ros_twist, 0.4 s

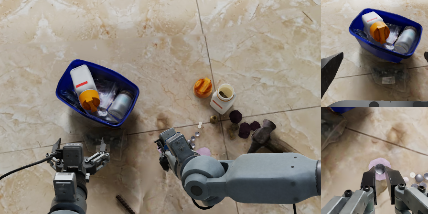R 402 7 60, 46 20 -87, 40 -92 0, 14. L 423 213 213, 80 -12 -59, -14 -99 1, 101. Camera 104 67 1436, 29 -5 -96, -15 -99 0

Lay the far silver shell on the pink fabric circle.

right_twist: {linear: {x: 0.005, y: -0.001, z: -0.038}, angular: {x: 0.00, y: 0.00, z: 0.00}}
right_gripper: {position: 0.009}
left_twist: {linear: {x: 0.000, y: 0.000, z: 0.000}, angular: {x: 0.00, y: 0.00, z: 0.00}}
left_gripper: {position: 0.101}
